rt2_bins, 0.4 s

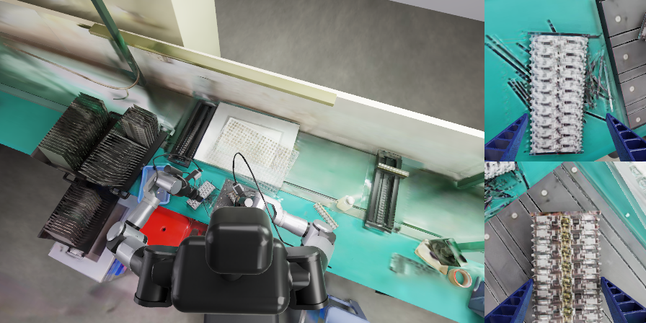R 313 -19 56, 33 29 -90, 56 -82 -6, 74. L 351 209 57, 9 -35 -93, -59 -77 24, 86. Camera 20 -39 1330, 38 1 -93, 1 -100 -1

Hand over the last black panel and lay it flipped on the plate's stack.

0 128 130 120 121 124 131 172 128 130 119 139 123 123 41
